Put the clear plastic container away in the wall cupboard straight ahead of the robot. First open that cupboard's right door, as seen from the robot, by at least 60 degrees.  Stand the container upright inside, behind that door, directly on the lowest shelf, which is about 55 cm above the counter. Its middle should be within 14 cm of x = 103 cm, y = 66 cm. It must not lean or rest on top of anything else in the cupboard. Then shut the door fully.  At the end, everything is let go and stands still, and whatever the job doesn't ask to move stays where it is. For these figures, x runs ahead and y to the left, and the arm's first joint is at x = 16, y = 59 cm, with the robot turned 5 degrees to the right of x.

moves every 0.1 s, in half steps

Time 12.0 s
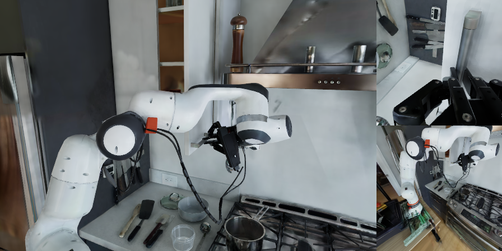C514 R516575489432533565465407511015e454546404

R516504508
R515504507
R515504507
R514504509
R512504508
R505502504498500499520
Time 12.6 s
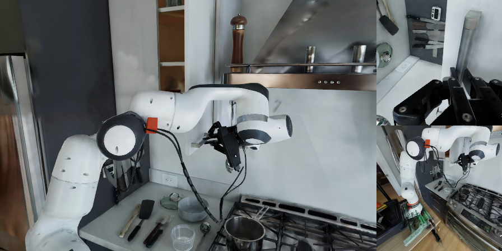C514 R517575489432534565465407511015e454546404

R498500499498500499520
R501498498498500499534
R502500492496500501524
R516496482496500501515
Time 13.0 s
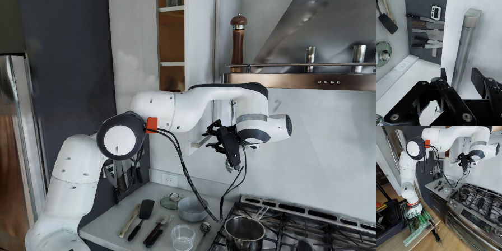C514 R517574489432534565464407510046e455546404

R529492476496500501505
R559492454
R583494434496498499500
R588522426496494494500
